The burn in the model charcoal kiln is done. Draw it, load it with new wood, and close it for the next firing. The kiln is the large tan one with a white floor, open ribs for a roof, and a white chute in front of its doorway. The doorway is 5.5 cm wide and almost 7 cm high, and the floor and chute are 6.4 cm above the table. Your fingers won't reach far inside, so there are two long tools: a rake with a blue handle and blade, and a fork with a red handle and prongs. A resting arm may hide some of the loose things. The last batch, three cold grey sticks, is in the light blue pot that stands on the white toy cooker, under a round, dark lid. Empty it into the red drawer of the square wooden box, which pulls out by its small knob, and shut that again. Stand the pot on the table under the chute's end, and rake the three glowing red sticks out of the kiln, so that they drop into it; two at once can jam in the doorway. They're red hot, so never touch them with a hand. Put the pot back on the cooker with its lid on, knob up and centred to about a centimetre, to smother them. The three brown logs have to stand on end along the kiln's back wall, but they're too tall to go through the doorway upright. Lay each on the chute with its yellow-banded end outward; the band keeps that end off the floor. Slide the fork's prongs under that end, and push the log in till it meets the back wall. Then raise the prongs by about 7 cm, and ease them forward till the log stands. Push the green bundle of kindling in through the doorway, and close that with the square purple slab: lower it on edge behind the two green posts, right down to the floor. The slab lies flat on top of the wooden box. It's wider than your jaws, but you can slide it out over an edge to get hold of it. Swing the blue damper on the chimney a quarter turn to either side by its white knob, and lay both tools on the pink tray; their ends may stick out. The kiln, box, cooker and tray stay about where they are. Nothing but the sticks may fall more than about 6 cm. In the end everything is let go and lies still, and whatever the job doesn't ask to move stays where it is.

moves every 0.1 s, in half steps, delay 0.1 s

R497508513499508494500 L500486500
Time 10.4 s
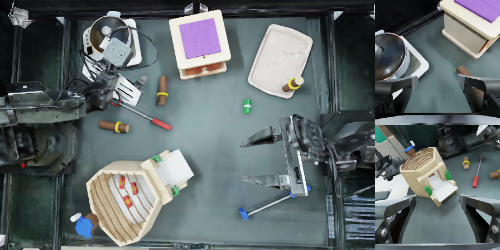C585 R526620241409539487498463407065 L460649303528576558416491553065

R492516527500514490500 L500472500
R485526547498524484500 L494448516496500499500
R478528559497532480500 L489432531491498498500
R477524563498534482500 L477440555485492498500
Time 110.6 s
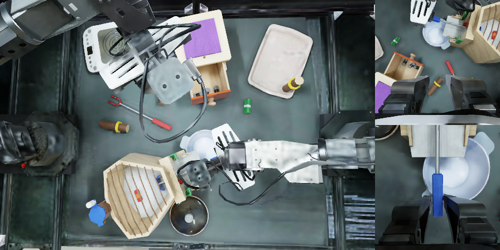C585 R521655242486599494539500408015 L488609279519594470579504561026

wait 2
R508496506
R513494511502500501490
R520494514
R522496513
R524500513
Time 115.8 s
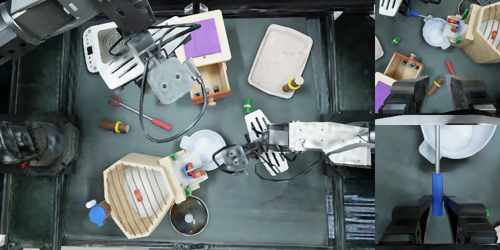C585 R541656250486599494539500408015 L488609279519594470579504561026

R495450497503502497490
R501434504505500497490
R527444518506498492490
R548458529505498488490
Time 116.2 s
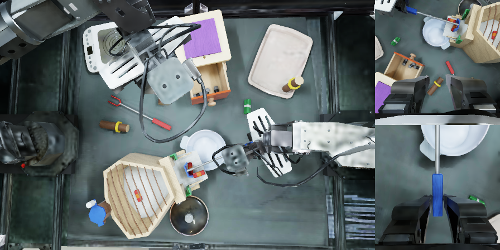C585 R542650251490599497538500407015 L488609279519594470579504561026

R542472527504500491490
R547482534505500488490
R559488537506500484490
R551514531508500482490
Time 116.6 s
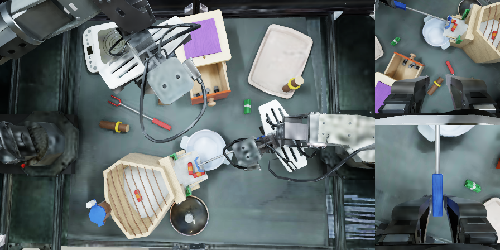C585 R550645255497600499538501408015 L488609279519594470579504561026

R535542524506502482490
R519552503505500486490
R512550491502500491490
R510528483
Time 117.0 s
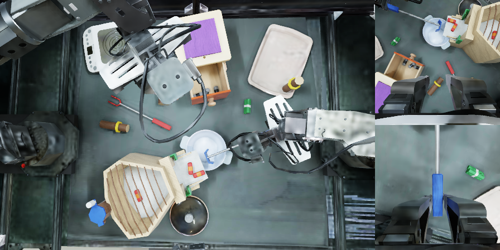C585 R555650259505600502538500407015 L488609279519594470579504561026

R513510476502498500490
R514502474
R514498472
R516500471
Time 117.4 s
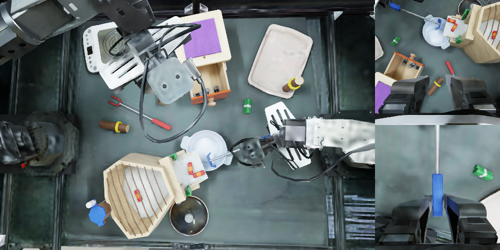C585 R558653255505600503537501407015 L488609279519594470579504561026

R516500471
R516500471
R516500473
R518502473
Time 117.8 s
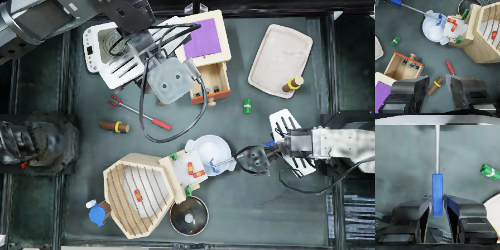C585 R559652252505600503538501407015 L488609279519594470579504561026

R516502473
R512502481
R507500488
R495488505498500500490
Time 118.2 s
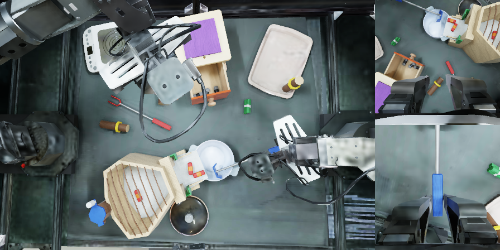C585 R561653248505600503538501407015 L488609279519594470579504561026

R484478518499500502490
R475456523495500512490
R466438523493500520490
R448462505492500518490
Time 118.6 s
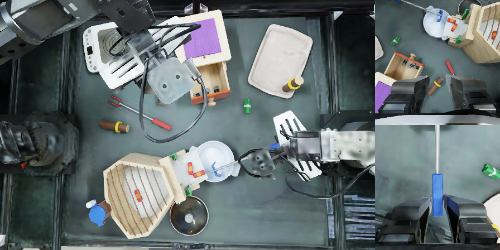C585 R559647251500600500539500408015 L488609279519594470579504561026

R432490492495500514490
R439506488498500507490
R443508487498498507490
R447508486498498507490
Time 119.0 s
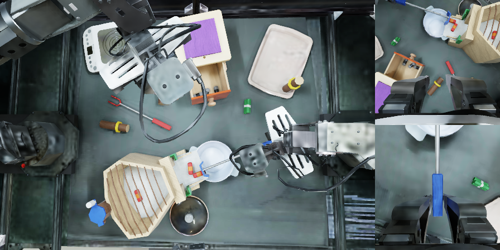C585 R551647251495600498538500407015 L488609279519594470579504561026

R447504486498500507490
R456502488498500507490
R467500492
R471500493
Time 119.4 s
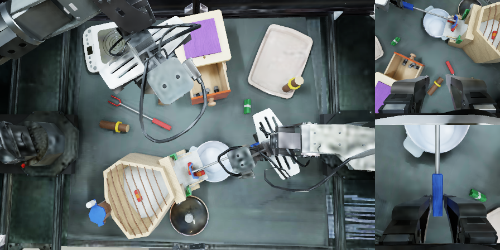C585 R545648250492600497538500407015 L488609279519594470579504561026

R473498492
R473500490
R473500490499498504490
R473498490
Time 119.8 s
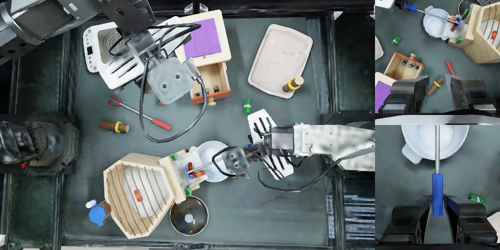C585 R542649249491600497538500407015 L488609279519594470579504561026

R482496494
R489494497499498504490
R491494498
R493494498
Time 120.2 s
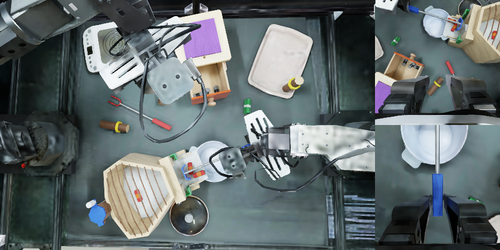C585 R540649249490599496538500407015 L488609279519594470579504561026

R494494499
R493494498
R494494499
R495494497
R496494499
R494494499
R494494499
R495494497
R495494497
R495494497
R496494499
R496494499
R496494499
R496494499
R496496499
R494494499
R493504496
R486514495498500500490
R488524493
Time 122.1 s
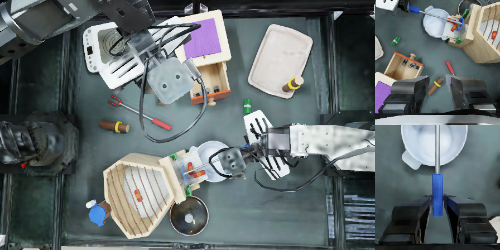C585 R539649249489599496538500408015 L488609279519594470579504561026

R492530494
R497528497500498500490
R501530498
R513518503
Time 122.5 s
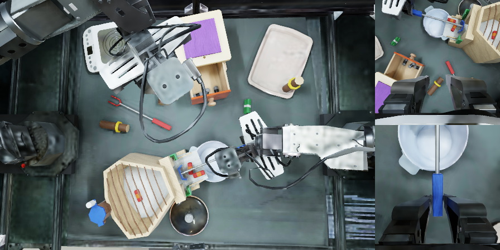C585 R537653249488599495538500408015 L488609279519594470579504561026

R523506509500498500490
R534502514
R537498518
R539500517
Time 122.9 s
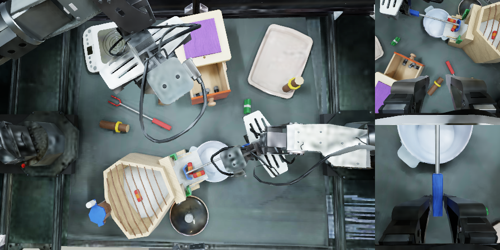C585 R541655250488599495539500408015 L488609279519594470579504561026

R541502515
R541502515
R539502517
R537504518
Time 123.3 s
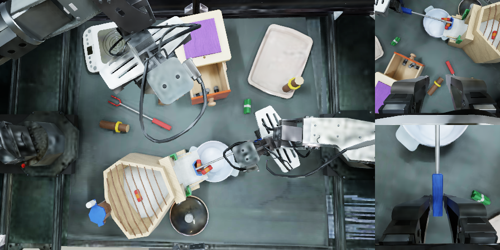C585 R548655253488599495539500408015 L488609279519594470579504561026

R535504516
R525504510
R512502505
R502484500
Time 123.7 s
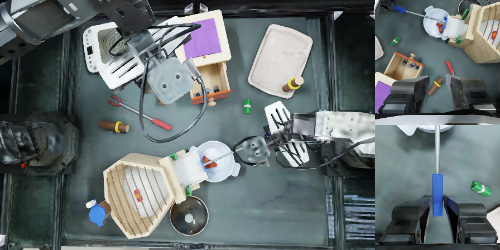C585 R553655255488599495539501408015 L488609279519594470579504561026

R498466499
R479460491501500496490
R459460485503500495490
R440476476
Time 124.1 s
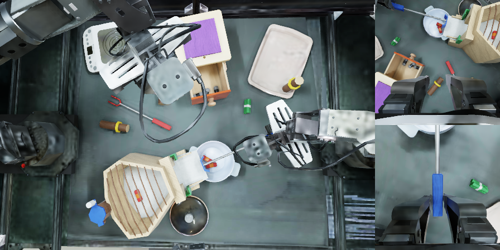C585 R552650255489599495538500408015 L488609279519594470579504561026

R426488469
R445494477
R444496475
R436496475
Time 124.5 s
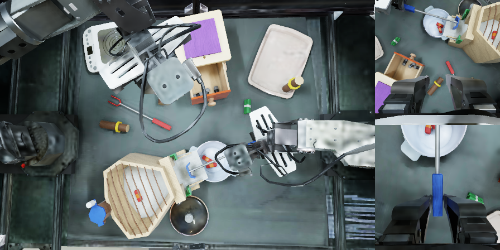C585 R542648251491599496539500408015 L488609279519594470579504561026

R424496469
R422496468500496502490
R424494467
R426494469
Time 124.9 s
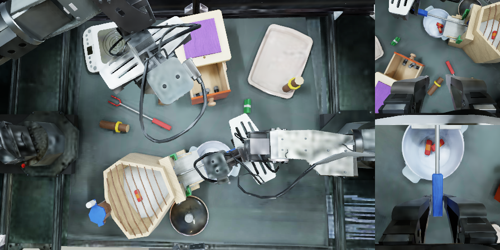C585 R529648246491599496540500408015 L488609279519594470579504561026

R429494470500496502490
R433494469500494502490
R433492471500494502490
R435492469500494502490
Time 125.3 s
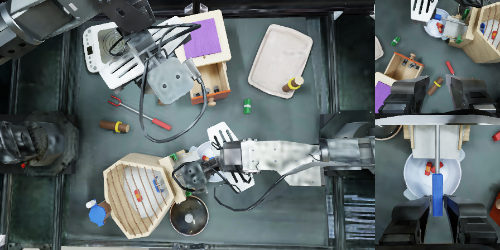C585 R519648242491599496542500409015 L488609279519594470579504561026

R435492469
R435492469500494502490
R435490469499494502490
R435490471499494502490
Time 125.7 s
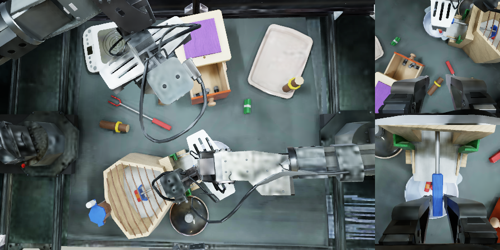C585 R508648238491599496544500410015 L488609279519594470579504561026

R441494471499494504490
R448498472501494504490
R468510479
R486520485500496500490
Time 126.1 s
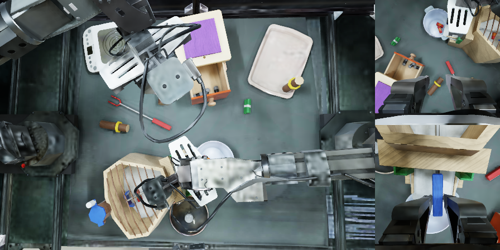C585 R500649235491599495546500411015 L488609279519594470579504561026

R494524491
R497524495
R509508502501500504490
R521492511
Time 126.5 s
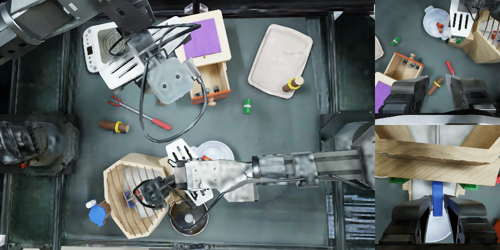C585 R498654234491599495547500411015 L488609279519594470579504561026

R533486517501502504490
R538482520
R537484524
R536484522499502504490
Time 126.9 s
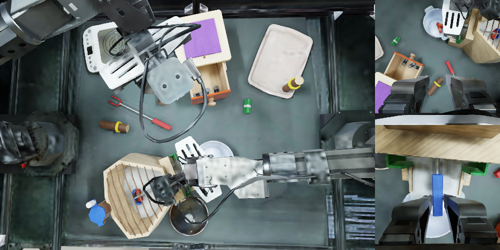C585 R504655236491599495546500411015 L488609279519594470579504561026

R538484521
R540486519499504504490
R539486517501506504490
R539488515501508504490
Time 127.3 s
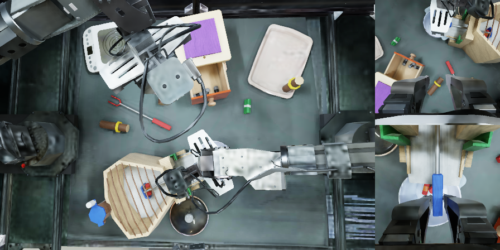C585 R511655239491599495545500411015 L488609279519594470579504561026

R541488515500508502490
R541488517499508502490
R543490516499506502490
R541492517499508504490
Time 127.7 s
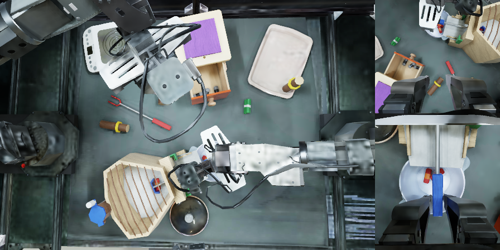C585 R518655242491599495542500409015 L488609279519594470579504561026

R543492516500504502490
R546492518
R546494520
R546496518
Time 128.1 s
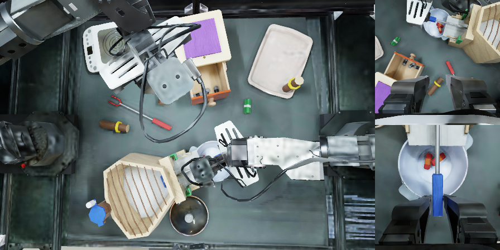C585 R526655244491599496540500408015 L488609279519594470579504561026

R547496517
R547498517
R532498513
R528498512
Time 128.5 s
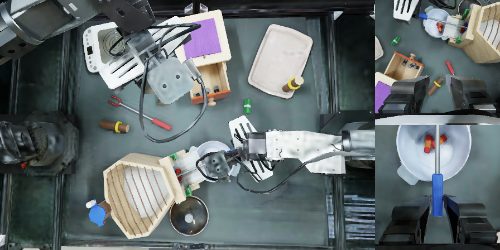C585 R533655247490599496540500408015 L488609279519594470579504561026

R527498510
R528498512500502502490
R525498510
R521500509
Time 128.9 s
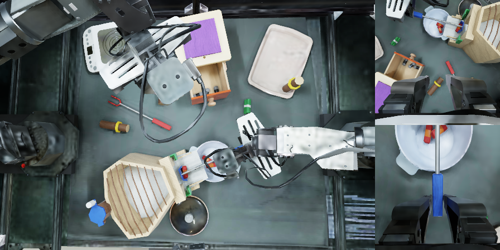C585 R538656249490599496539500408015 L488609279519594470579504561026

R519500510
R518498508
R514498505
R509502504500500498490
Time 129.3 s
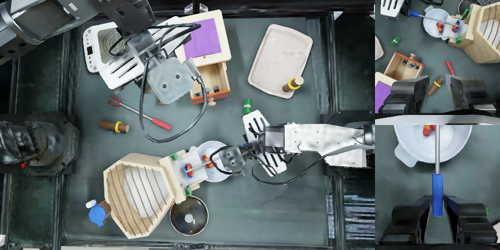C585 R541656250490599496539500408015 L488609279519594470579504561026

R508508500
R508506500
R506506501
R506504501
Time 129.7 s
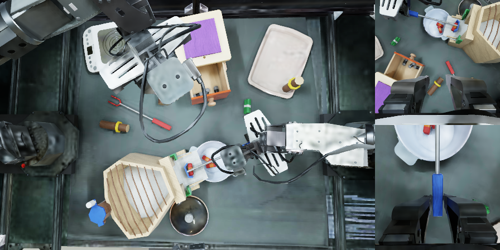C585 R541656250490599496539500408015 L488609279519594470579504561026

R504504501
R504504501
R504504501
R504504501
R504504501
R506504501
R504502501
R504502501
R504502501
hold
R516502504501502498490
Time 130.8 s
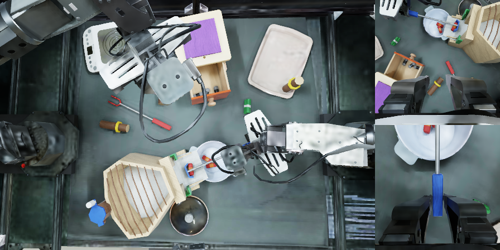C585 R542656250490599496539500408015 L488609279519594470579504561026

R529502509503502495490
R538500513
R541500517
R540500519
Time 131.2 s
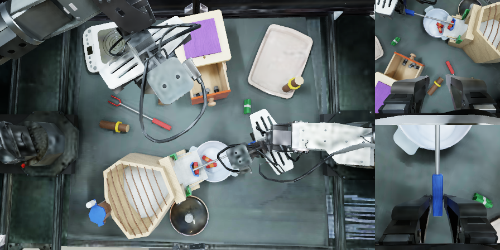C585 R546657251492600497539500408015 L488609279519594470579504561026

R539500517
R537500516
R532500513
R519500510
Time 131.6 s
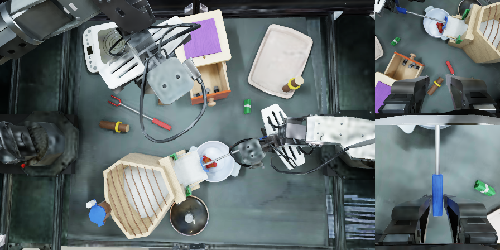C585 R553657254492600497538500408015 L488609279519594470579504561026

R507500502
R496480499
R491462496
R466458486502502500490
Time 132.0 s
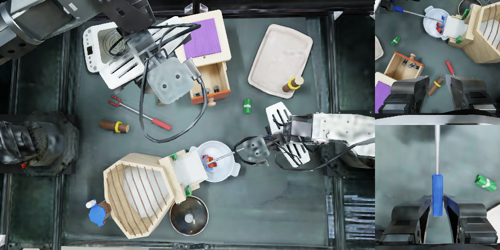C585 R555656255493600497538500408015 L488609279519594470579504561026

R445464477
R428480466
R420492460500500502490
R439494472
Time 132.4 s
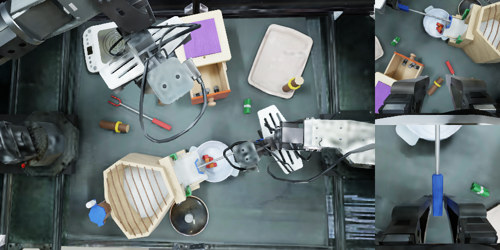C585 R548652252494600498537500407015 L488609279519594470579504561026

R437494470499502504490
R428494466
R418496460499504504490
R417496457499504506490
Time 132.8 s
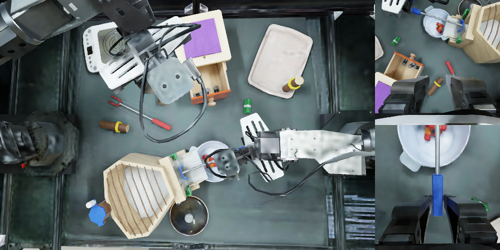C585 R537652247493600497535500406015 L488609279519594470579504561026

R420492458499506506490
R420492460499506506490
R421490462499508504490
R421488464501510504490
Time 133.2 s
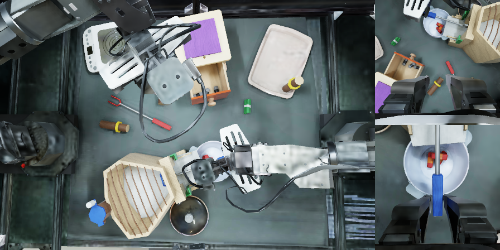C585 R525652241491600497531500405015 L488609279519594470579504561026

R423486463501510504490
R423486461501510504490
R423486461499510506490
R423484461499510506490
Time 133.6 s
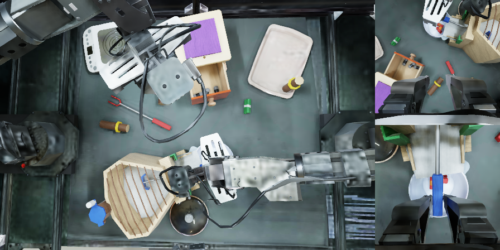C585 R513652236491600498524501403015 L488609279519594470579504561026

R432482467499508506490
R442484473499506504490
R452482479
R459482483
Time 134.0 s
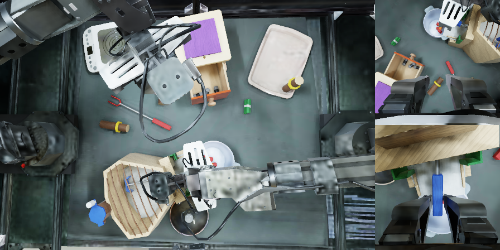C585 R503652232491600499519501402015 L488609279519594470579504561026

R461478483499500511490
R463478482499500513490
R461476483498498515490
R459476485498496515490
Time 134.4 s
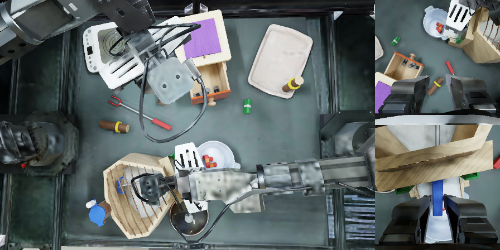C585 R499652232490599499519501402015 L488609279519594470579504561026

R450474488498492515490
R440470492498492515490
R432464490498490517490
R427458489497490521490
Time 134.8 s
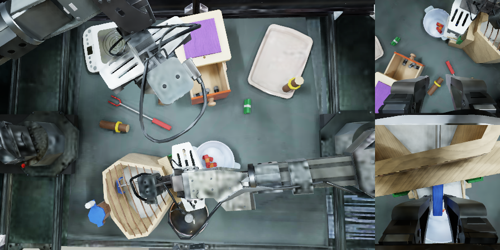C585 R498654232494600499521500402015 L488609279519594470579504561026

R427454487496490524490
R427452487496490524490
R428452483495490522490
R427452481495488522490
